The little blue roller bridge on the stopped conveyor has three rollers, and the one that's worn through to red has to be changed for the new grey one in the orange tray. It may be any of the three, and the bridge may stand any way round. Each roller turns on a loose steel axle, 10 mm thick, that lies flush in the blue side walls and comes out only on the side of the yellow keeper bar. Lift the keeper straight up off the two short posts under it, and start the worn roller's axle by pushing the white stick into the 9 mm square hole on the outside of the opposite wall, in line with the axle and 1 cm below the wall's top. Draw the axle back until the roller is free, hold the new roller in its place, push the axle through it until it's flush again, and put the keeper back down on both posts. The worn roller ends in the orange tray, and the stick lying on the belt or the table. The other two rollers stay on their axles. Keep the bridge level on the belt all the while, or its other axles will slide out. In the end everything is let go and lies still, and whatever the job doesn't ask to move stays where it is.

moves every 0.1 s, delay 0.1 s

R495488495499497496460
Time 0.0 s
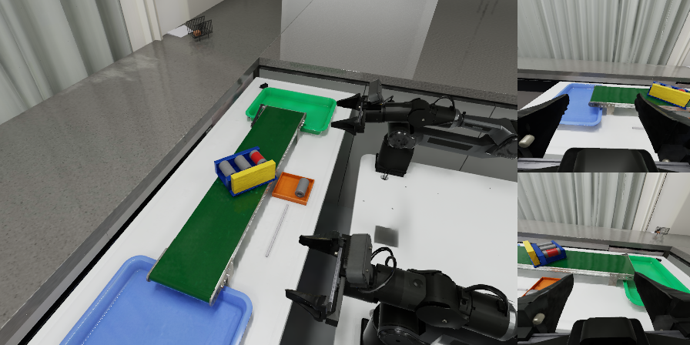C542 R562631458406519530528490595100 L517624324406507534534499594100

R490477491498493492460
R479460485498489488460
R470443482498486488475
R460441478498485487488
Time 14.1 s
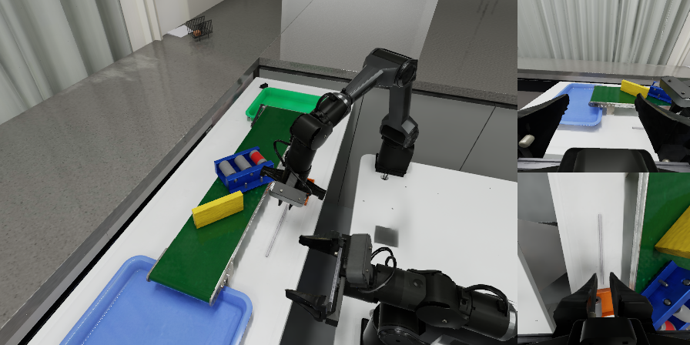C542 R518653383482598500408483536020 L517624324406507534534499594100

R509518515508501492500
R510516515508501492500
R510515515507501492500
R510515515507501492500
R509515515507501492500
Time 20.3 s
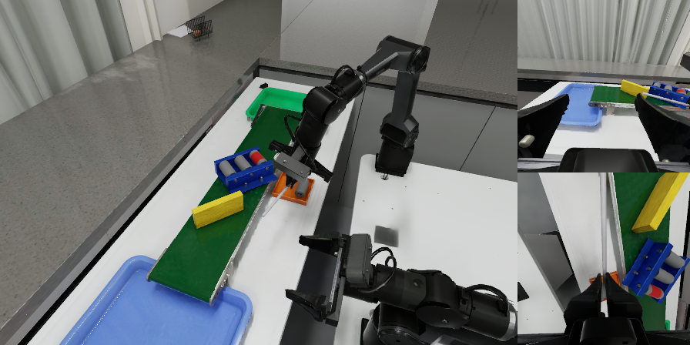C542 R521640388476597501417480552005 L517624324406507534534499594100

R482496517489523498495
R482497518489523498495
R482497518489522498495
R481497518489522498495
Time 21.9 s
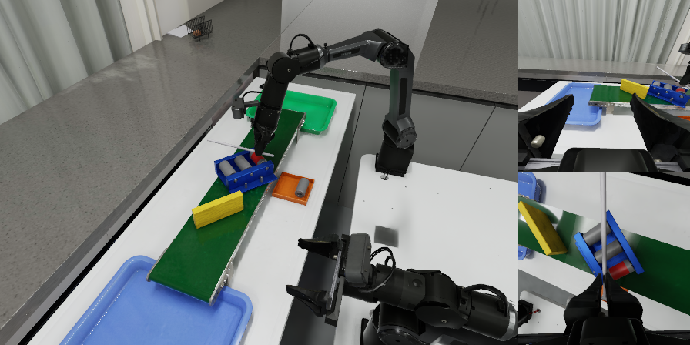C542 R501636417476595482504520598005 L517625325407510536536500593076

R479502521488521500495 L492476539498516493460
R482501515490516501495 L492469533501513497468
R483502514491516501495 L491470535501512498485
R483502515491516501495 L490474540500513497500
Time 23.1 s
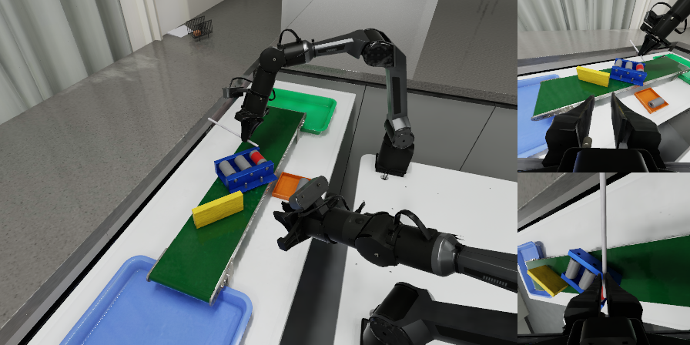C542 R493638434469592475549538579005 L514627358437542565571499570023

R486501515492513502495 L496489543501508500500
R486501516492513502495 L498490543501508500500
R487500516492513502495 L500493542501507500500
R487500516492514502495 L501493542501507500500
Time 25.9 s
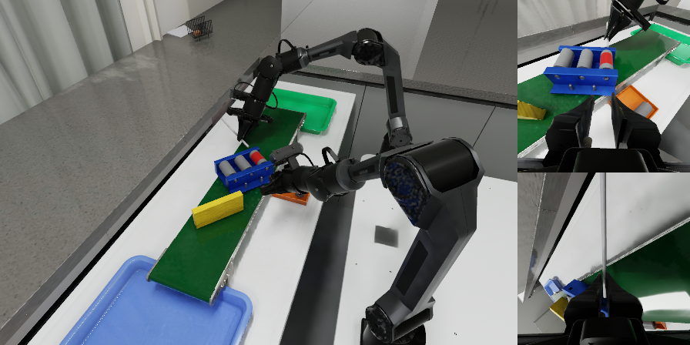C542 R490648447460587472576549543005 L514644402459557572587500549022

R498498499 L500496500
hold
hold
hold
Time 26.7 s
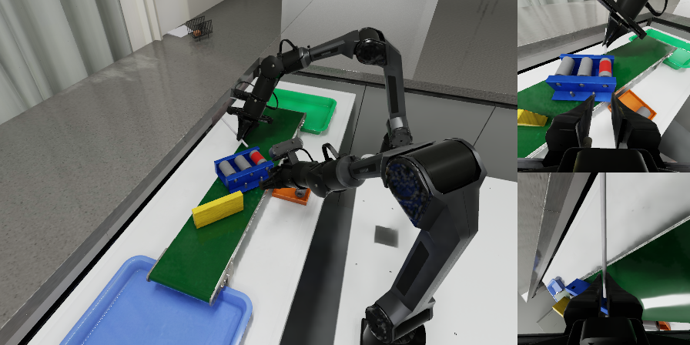C542 R490647446458586472576550542005 L513642403459555573587501549022

R504501495 L495511508
R504501496 L496509508
R504501495 L496508509
R503501495 L496508509
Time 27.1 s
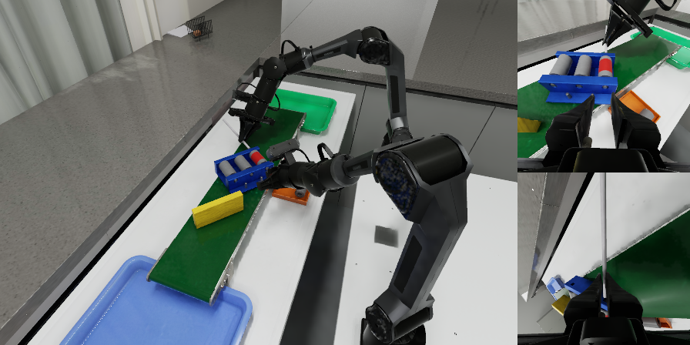C542 R491647444458586472576550542005 L512645406459556572587501549022

R503501496 L496507508
R502501498 L497505505
R501502500 L498504503
L499503502
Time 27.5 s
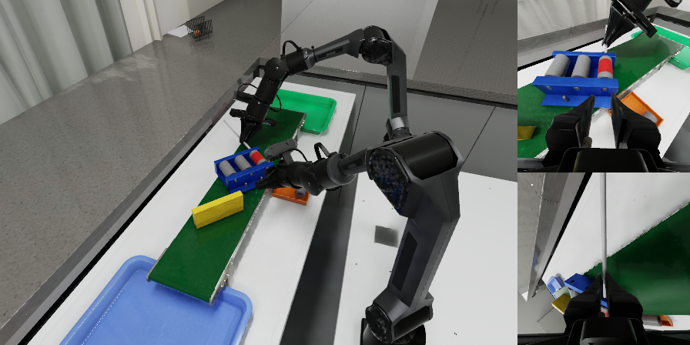C542 R492647443458586472576550541005 L511646407459556572587501549022

L500503502
R501502500 L500503502
L499503501
L499502501
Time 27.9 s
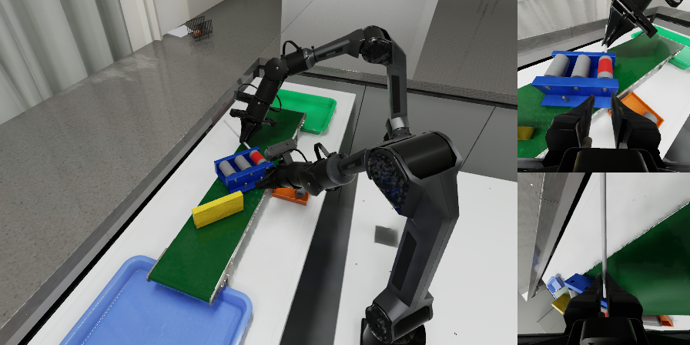C542 R492647443458586472576550541005 L511646408459556572587501549022

hold
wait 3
R501500498 L499499501
R503500496 L498499502
R503500494 L497499504
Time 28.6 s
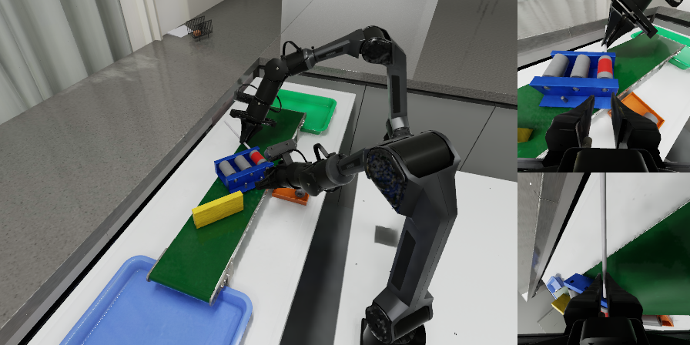C542 R492647442458586472576550541005 L511647408459556572587501549022

R504500494 L498500504
R502500496 L498501504
L498501504
L499501502
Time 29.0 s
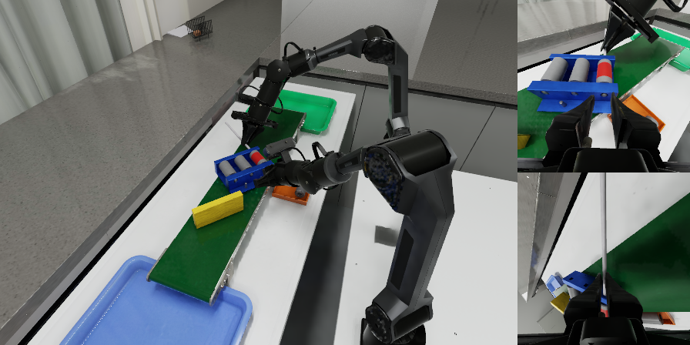C542 R493647440458586472576550541005 L510646410459555573587501549022

hold
hold
hold
R502500497 L499501500
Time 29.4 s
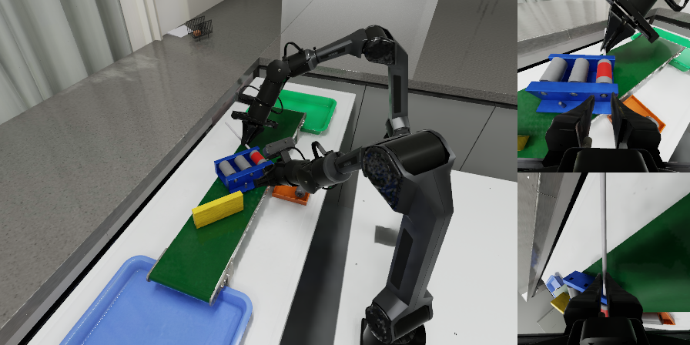C542 R493647440458586472576550541005 L510647410459555573587501549022

R503500494
R504500491 L499502500
R505501491 L499502500
R505501491
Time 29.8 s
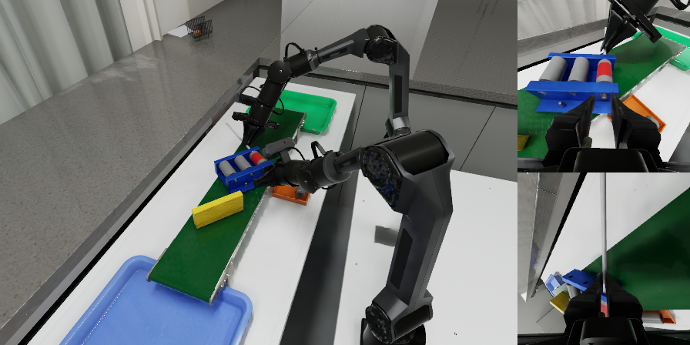C542 R494647439458586472576550542005 L510647410459556572587501549022

R507501488
R506502488
R506502489498498498495
R506502489498498498495
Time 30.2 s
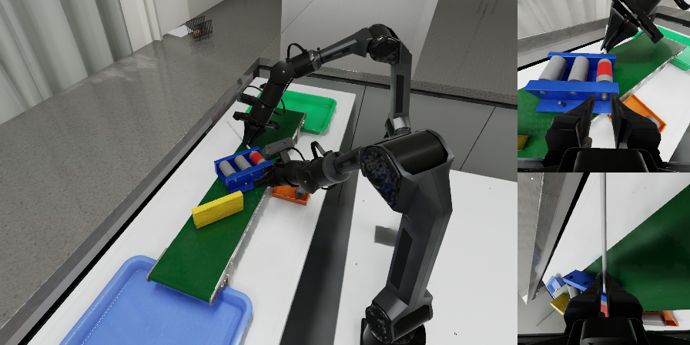C542 R494647439455586475576551541005 L510647410460556572587501549022

R506502489498498497495
R506502488498498497495 L499500500501499500478
R506502488498498497495 L499500500501499500478
R506502489498497497495 L499499501501499500491
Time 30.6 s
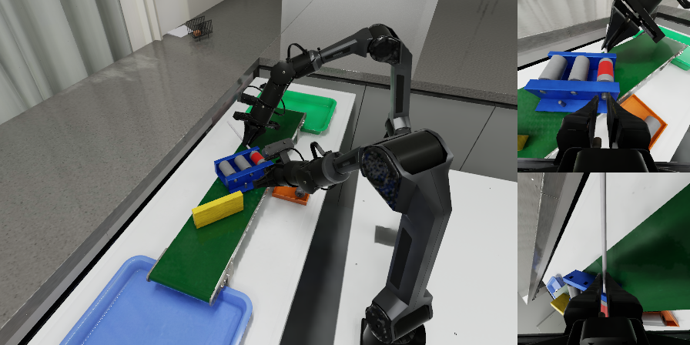C542 R494647439455586475576551540005 L510648410459556572587501549009

R506502489498497498495 L500499501501500500491
R505502490498497498495 L500499501501500500491
R498501500499498498495
R493500510499498498495
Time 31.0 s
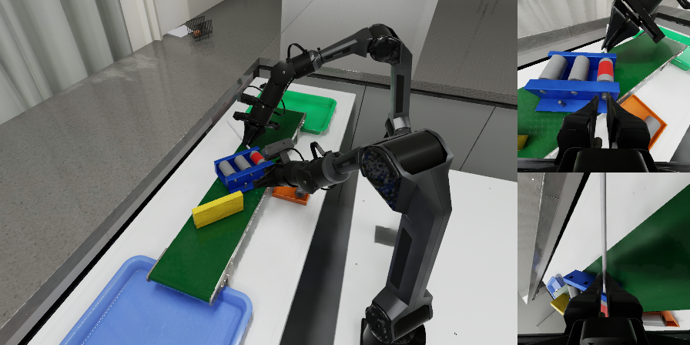C542 R494647439455586475576551541005 L510648410459556572587500549009

R489500520
R485500529
R494501532500508496495
R505503533502515492495
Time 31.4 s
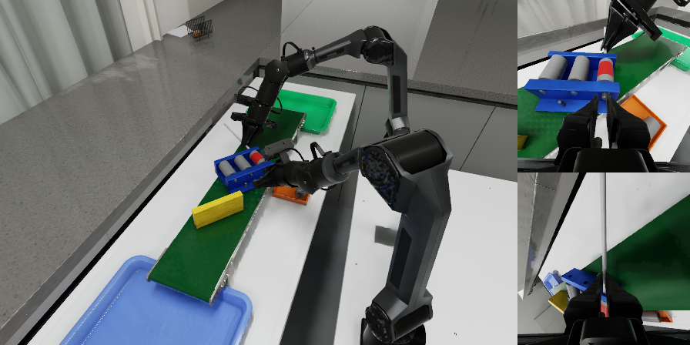C542 R493647439461587470576549544005 L510648410459556572587500549009

R514505534505521489495
R521506535506522487495
R527507536508521485495
R532509536508521484495
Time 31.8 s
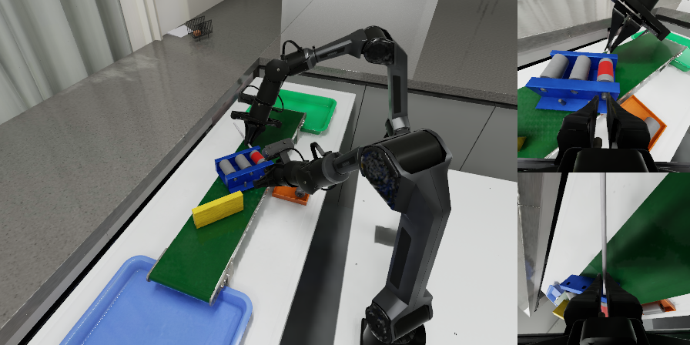C542 R496648442465591477587540528005 L510648411460555573587500549009

R535510536508521482495 L499499498
R539512536508520481495 L496499497
R541514535508518480495 L495499496
R543515535508516479495 L493499495500497499491
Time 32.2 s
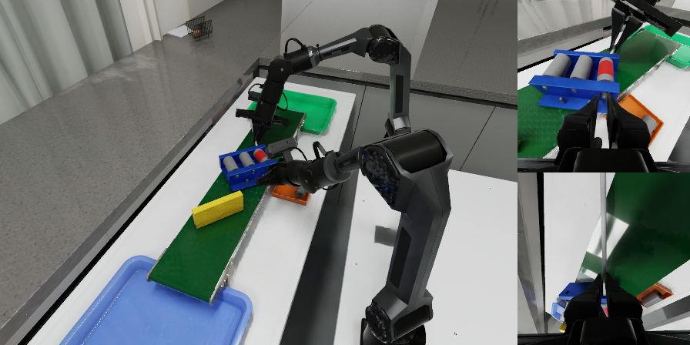C542 R501648444472595485595530510005 L512648412461555574589502546009

R541519533508512480495 L493499495500496499491
R539523531508507481495 L492499495501496498491
R537522527507502483495 L493500496501496498491
R535521527507499483495 L493500496501496498491
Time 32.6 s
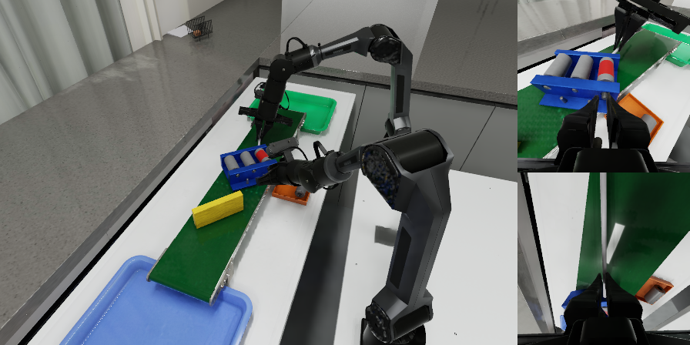C542 R507649448479598492598520494005 L512648412461556573589503545009

R519513521504500491495 L494499496501497498491
R504506520504501498495 L497499498
R501505520504501499495
R500504520504502499495 L504500502
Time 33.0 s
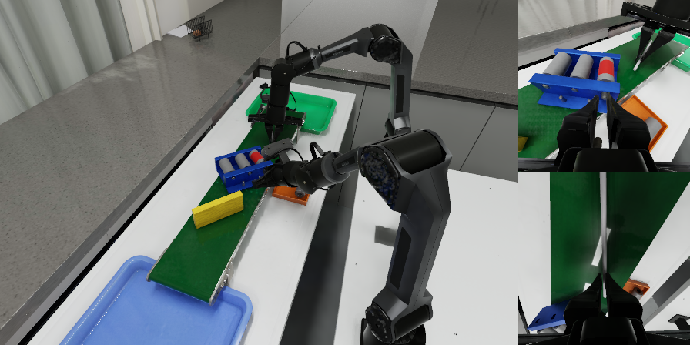C542 R515652448492599493600508496005 L509648410459556572587500549009

R500504518504502499514 L504500502
R499504513503501500513 L504500502
R499503507501501500508 L504500502
R498503503 L504500502
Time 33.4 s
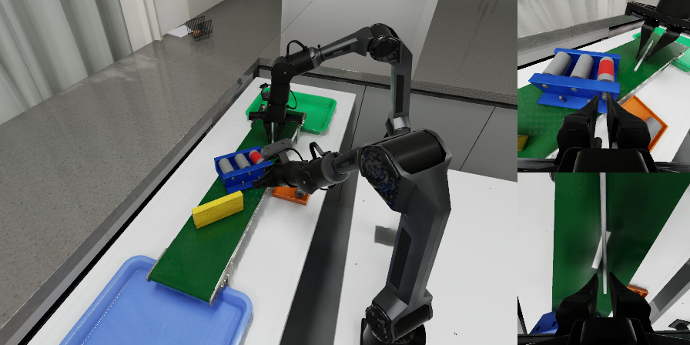C542 R515652452492600496600508496017 L509648410459556572587500550009

R498502501 L504500502
R498501500 L503500501
R499488497499498502521 L503500501
R500476495498497503521 L503500501
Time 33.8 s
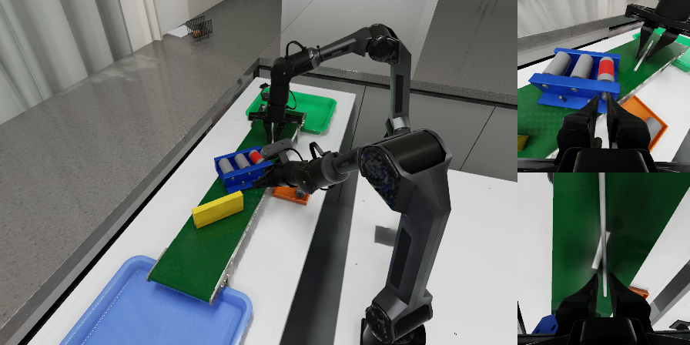C542 R515653453492600496600507495023 L509648410459556572587500550009

R499468487495492506510 L503500501
R499463480492488510500 L503500501
R499465475490485512500 L502500501
R499468472489484512500
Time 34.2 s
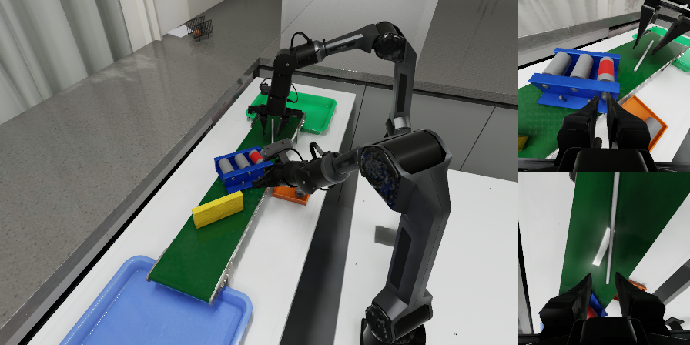C542 R513645451485598492599515504038 L509648410459556572587499550009

R500475471488484512500
R501480471488484511500
R500484471488484513500
R497485471488484514500
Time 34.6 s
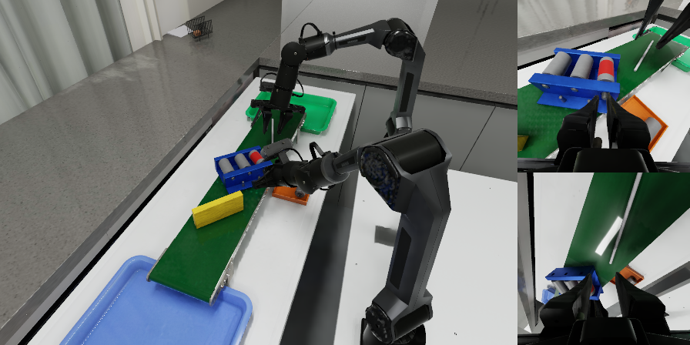C542 R514639444478595479595526518038 L509648410459556572587500550009

R496487472488485515500
R495488472487485516500
R495490471487485516500
R495491470487485516500
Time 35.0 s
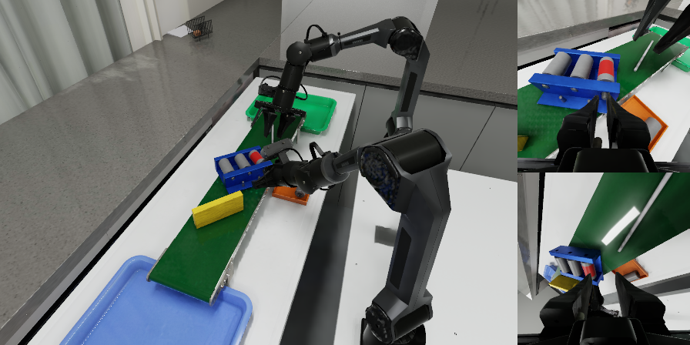C542 R514637436471588462584542533038 L509648410459556572587500550009

R492494472488488514500
R491496476489491511500
R490497479490494509500
R491499483491496506500
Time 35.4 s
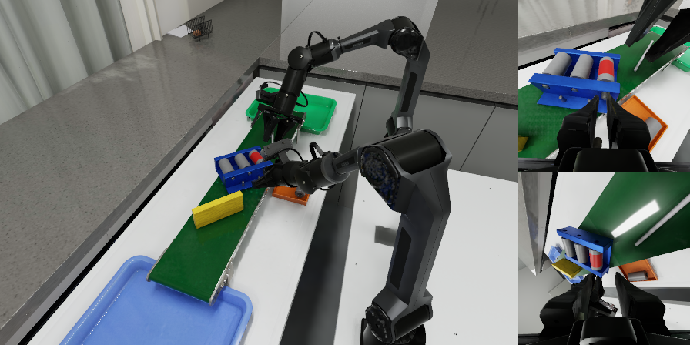C542 R512637429466580450572556541038 L509648410459556572587500550009

R492501486493498504500
R492501488494500502500
R492502488494501501500
R493502487494501501500
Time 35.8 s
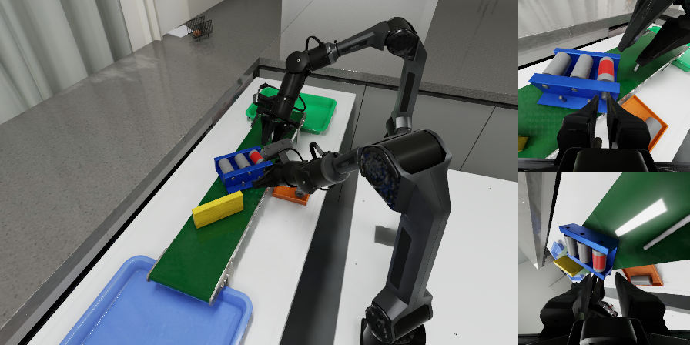C542 R510639428465578448568559542038 L509648410459556572587500550009

R493502486494501501500
R495500487494501501500
R496497488494501500500
R497495489494500500500
